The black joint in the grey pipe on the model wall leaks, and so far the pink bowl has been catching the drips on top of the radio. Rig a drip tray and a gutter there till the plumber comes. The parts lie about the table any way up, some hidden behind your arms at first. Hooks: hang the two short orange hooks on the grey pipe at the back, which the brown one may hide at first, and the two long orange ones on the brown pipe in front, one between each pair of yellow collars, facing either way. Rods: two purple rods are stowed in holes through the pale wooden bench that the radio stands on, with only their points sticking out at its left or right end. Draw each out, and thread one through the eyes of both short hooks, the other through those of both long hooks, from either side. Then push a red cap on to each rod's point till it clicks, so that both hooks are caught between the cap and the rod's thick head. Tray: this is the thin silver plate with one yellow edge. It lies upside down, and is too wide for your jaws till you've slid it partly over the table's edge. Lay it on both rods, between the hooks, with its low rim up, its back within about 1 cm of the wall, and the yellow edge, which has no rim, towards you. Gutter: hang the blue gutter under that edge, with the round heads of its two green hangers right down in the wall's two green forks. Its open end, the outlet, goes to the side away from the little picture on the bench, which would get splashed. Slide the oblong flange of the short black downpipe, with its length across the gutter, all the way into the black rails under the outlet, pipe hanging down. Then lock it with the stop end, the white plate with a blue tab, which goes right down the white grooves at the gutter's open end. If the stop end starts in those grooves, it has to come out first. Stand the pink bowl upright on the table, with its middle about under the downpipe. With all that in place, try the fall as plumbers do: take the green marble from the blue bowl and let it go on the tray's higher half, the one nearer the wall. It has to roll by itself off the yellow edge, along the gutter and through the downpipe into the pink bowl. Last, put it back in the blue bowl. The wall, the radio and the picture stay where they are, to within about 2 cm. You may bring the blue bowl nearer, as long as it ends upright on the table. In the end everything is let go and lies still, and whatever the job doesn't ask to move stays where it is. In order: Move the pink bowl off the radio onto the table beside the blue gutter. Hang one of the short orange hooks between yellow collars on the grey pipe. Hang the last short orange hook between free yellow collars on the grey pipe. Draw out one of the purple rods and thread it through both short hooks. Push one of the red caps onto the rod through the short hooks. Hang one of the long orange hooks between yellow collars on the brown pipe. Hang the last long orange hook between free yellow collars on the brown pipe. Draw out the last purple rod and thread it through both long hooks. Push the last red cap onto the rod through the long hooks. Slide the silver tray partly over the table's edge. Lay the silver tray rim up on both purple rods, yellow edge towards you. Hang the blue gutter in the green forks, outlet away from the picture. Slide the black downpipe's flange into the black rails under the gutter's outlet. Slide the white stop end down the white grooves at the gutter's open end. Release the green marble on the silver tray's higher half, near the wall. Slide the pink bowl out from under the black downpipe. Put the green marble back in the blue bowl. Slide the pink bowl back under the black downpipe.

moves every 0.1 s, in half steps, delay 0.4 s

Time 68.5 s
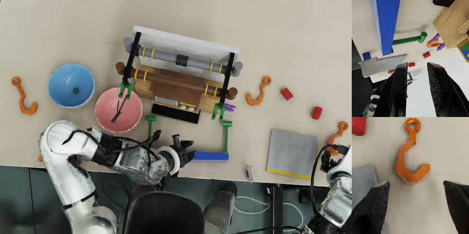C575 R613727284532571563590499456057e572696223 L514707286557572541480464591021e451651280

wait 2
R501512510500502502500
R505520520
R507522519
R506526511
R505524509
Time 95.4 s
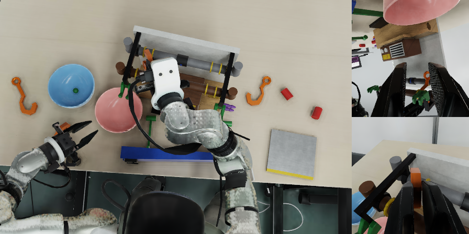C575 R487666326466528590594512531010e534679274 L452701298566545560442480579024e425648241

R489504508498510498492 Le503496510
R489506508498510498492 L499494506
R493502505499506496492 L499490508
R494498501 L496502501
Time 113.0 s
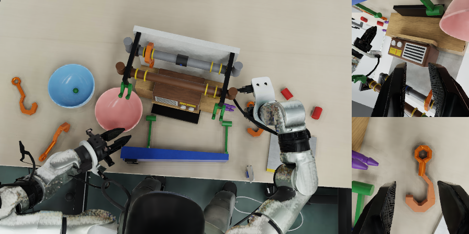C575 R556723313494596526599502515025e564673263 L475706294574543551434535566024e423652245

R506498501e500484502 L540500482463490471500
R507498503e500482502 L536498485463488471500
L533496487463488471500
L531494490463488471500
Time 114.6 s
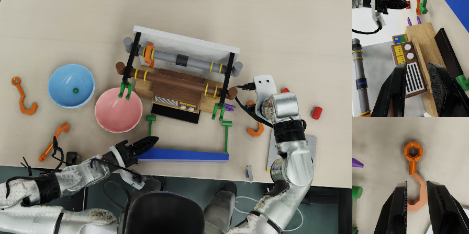C575 R558724313497597523599499514020e562668266 L492706290584527547475596489024e420666250

L516488502467492464500e500530498
L516490502467494464500e500532498
L516486502469494466500
L516480502473496466500
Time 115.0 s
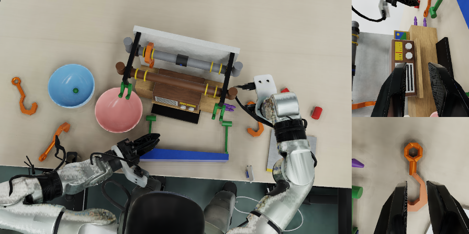C575 R559724313497597523599499514020e562667266 L494705291584521549495595468024e421670251

L518484497469496464500
L516486496468496462500
L515486494468496462500
L513488492466496462500
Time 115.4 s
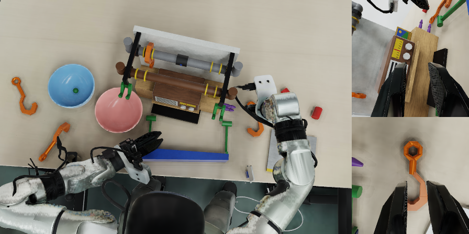C575 R559724313497597523599500514020e562667266 L495705292585515550514586450024e421674251

L515488492466496462500
Re498488502 L513488492466496462500
Re498488502 L513486492468498462500
R500504498 L511486492468498462500
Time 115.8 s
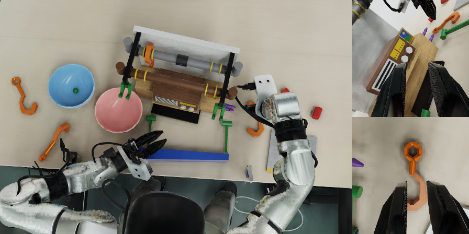C575 R559724313497597523599500514020e562667266 L497704292585508552533570437024e421678251

R501506496 L511486490468498462500
L510488488466498462500
L510488488468498462500
L509488491468496462500
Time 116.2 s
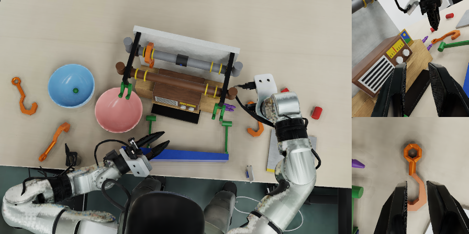C575 R559724313497597523599499514020e562666266 L498704292584501555547548426024e422682250

L507488491468496462500
L505488489468496462500
L505490489468496462500e507528477
L505490489468496462500e507528477
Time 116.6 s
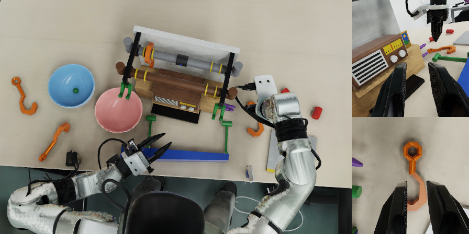C575 R559725313497597523599499514020e562666266 L499704291581495558558523421024e423686249

L501488494470494462500
L501484494471494464500
L501490490468494462500
L500490488468494462500
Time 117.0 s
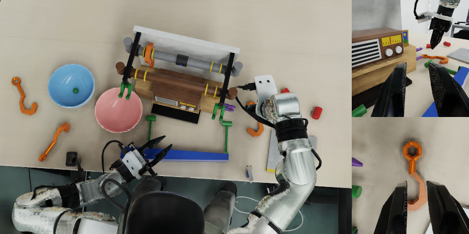C575 R559724313497597523599499514020e562666266 L499705289577493563563494423024e424691246

L498490488470494460500
L496492488470492462500
L496494488468492462500
L496494488468492462500
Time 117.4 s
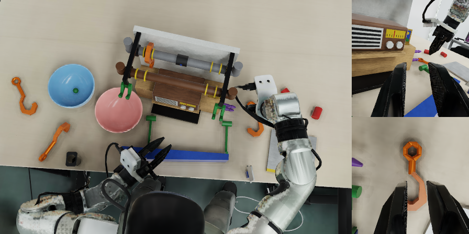C575 R559724313497597523599499514020e562666266 L498705289571491569564468430024e425694243

L498492488475494467500
L501490490482494472500
L503488492491498481500
L505486493496500488500
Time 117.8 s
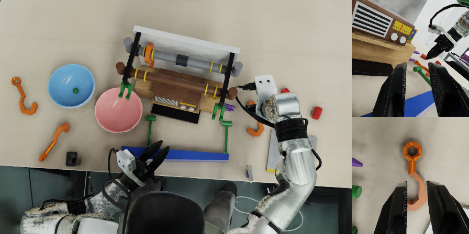C575 R559724313497597523599499514020e562666266 L496707288565493576560444443024e427697240

L505486493499502492500
L505486493501502494500
L505488493499502494500
L505488495501502494500
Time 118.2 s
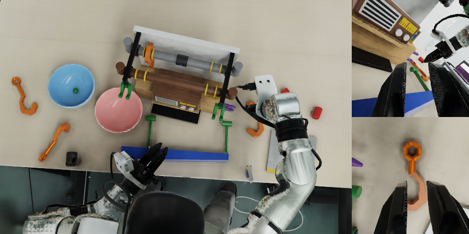C575 R559724313497597523599499514020e562666266 L495707288562493578556434450024e427698238

L503490495
L502494498
L502496498
hold
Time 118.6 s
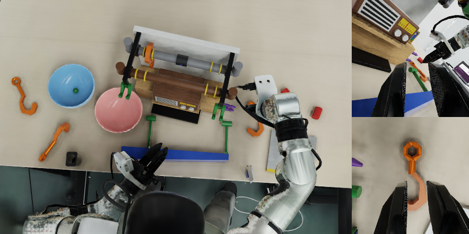C575 R559724313497597523599499514020e562666266 L496707287562492578555433450024e427698238

hold
R497516505
R495530507498502500500
R497532507
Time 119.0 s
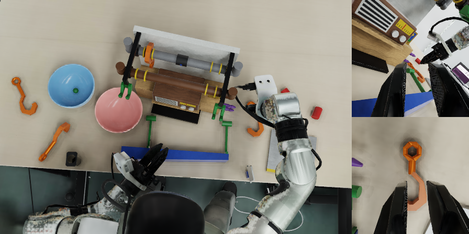C575 R559724313497597523599499514020e561666266 L496706287562491578554433449024e427698238

R503530504
R505526503
R504526501
R504524501
R504516499
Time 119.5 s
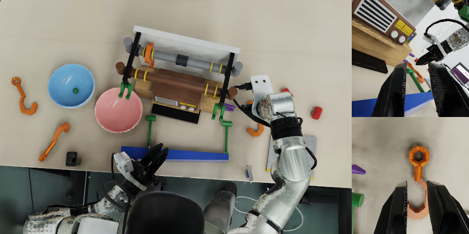C575 R557728314496597523599501513020e560668268 L496706287562491578554433449024e427698238

R504516501
R506518501
R506522501
R506518499
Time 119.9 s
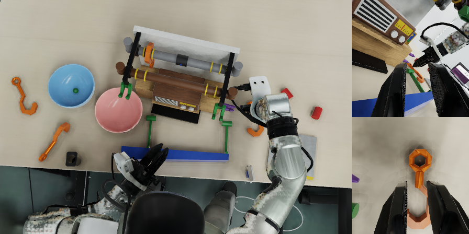C575 R556732315496597523599501513020e558670268 L496706287562491578554433449024e427698238

R506512497
R506506497
R505506495498502498480
R505506495498502498480
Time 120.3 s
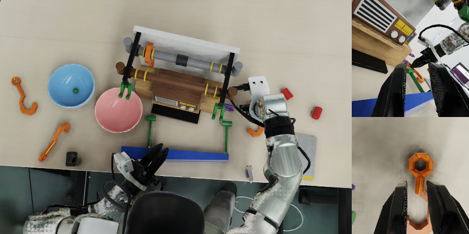C575 R556734316496597523599501513020e557671269 L496706287562491578554433449024e427698238

R503506495498500498492
R501506496498500498492
R501504496498500498492
R501504496
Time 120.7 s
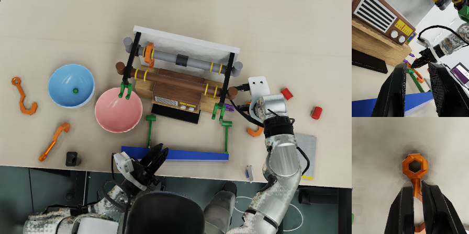C575 R557734316496597523599501512010e556671269 L496706287562491578554433449024e427698238

R499504496
R499504496
R499504496
R499504496
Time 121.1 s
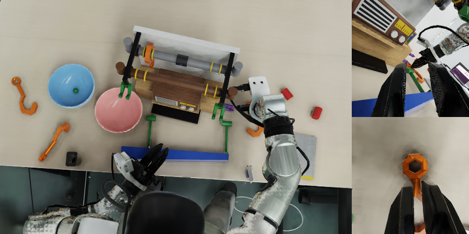C575 R557734316496597523599501512009e557670269 L496706287562491578554433449024e427698238

R499504496
R499504496
R499504496
R500480498
R500456500
R498446500502494500492
R498450498504488501492
R491470493504472501492
R487480494504460499492
R493488493505454493492
R499488494507454489492
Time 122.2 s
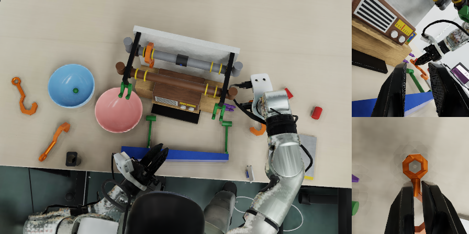C575 R559728315498597522599498515009e558667268 L496706287562491578554433449024e427698238

R499488496508454489492
R502488498508454487492
R502486500508454485492
R504486499510454484492
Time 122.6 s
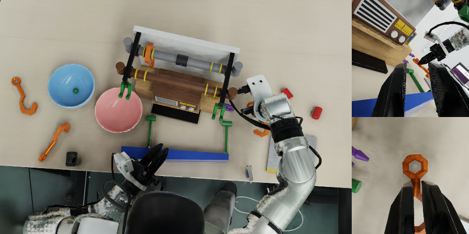C575 R557726312494597522592497538009e562664266 L496706287562491578554433449024e427698238

R504486499510454484492
R504486499510456484492
R502484502510456482492
R502484502510456482492
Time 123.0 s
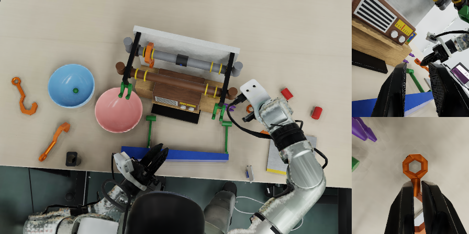C575 R558724311495597524578489561009e565662263 L496706287562491578554433449024e427698238

R502484502510454482492
R502484502510454482492
R500484500508456485492
R496484499508456485492
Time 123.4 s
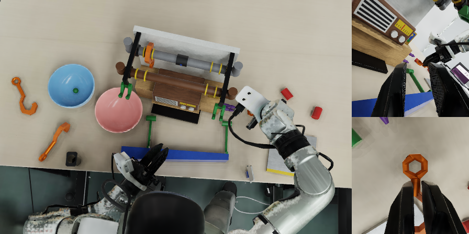C575 R559723310498596527558479579009e568659260 L496706287562491578554433449024e427698238

R496484499508456485492e515498480
R495486497510454484492e515500478
R494484499510454484492
R488480500510452484492
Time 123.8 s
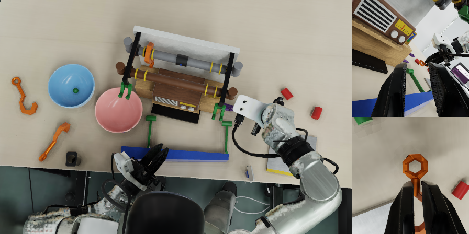C575 R560721309500595530534472590009e570657256 L496706287562491578554433449024e427698238

R489484493508454485492
R490486489506454485492
R488488486506454485492
R486488486506452487492
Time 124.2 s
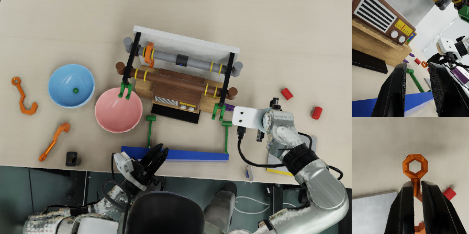C575 R560720307500594533506467594009e572657253 L496706287562491578554433449024e427698238

R485490482506452487492
R485492480504454487492
R483492478504454487492
R482492476504454487492
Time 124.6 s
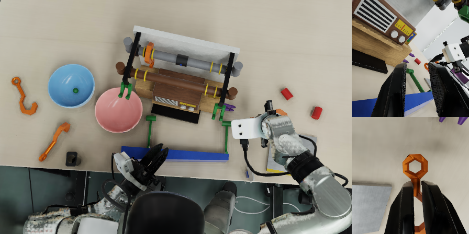C575 R559718304499593536478465591009e574655249 L496706287562491578554433449024e427698238

R482494474504452487492
R482494474504452487492
R482496472504452485492
R484496472504454485492
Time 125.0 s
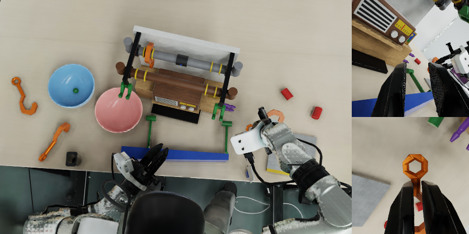C575 R557717300496593537452466581009e575654245 L496706287562491578554433449024e427698238

R484498472504454485492
R484498472502454486492
R486498474504454483492
R486498476504456483492e506506483
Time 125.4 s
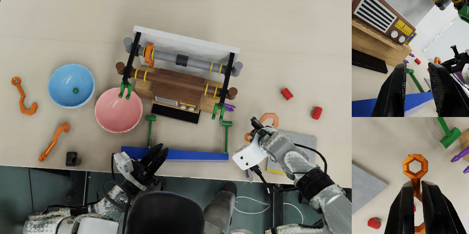C575 R555717295494593537429470563009e576653241 L496706287562491578554433449024e427698238

R489498477505456481492
R488492486507456481492
R487488494511456480492
R489494492509456480492
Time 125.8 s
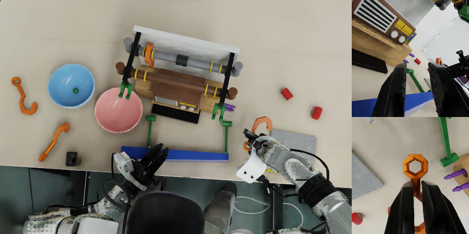C575 R553717290493593536412477542009e577653238 L496706287562491578554433449024e427698238

R489494495509458480492
R490494497509458478492
R488494502509458478492
R484496504511458480492
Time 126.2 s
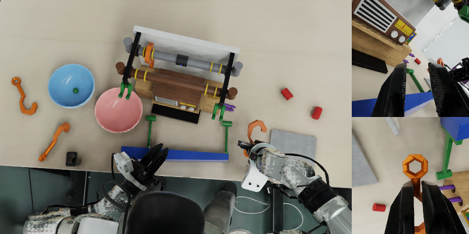C575 R552716287494592538402487517009e577653237 L496706287562491578554433449024e427698238

R483496508511458480492
R481496511511458480492
R478494513512456482492
R476494516514458482492
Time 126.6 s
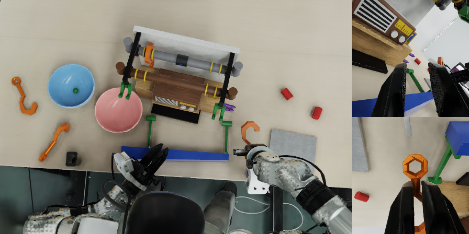C575 R550716287496591541400499492009e577653237 L496706287562491578554433449024e427698238

R470494518514458484492
R468494519514458484492
R462494520514456486492
R458494520514456486492e495514525
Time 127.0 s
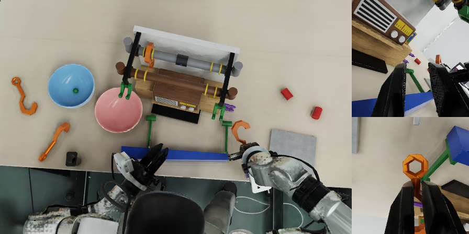C575 R547716289495589545406511467009e576653240 L496706287562491578554433449024e427698238

R454494519514456488492e494516527
R450492519517456490492
R447488522519456489492
R444494518515456490492
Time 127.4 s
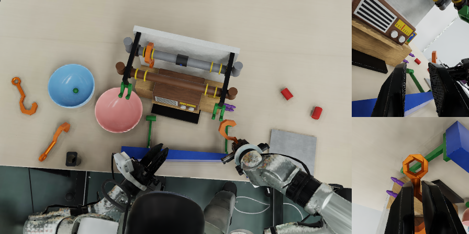C575 R540716292490587549419521445009e575653245 L496706287562491578554433449024e427698238

R441494514513456492492
R443494512513458494492
R461494508512472496492
R465494507510478497492
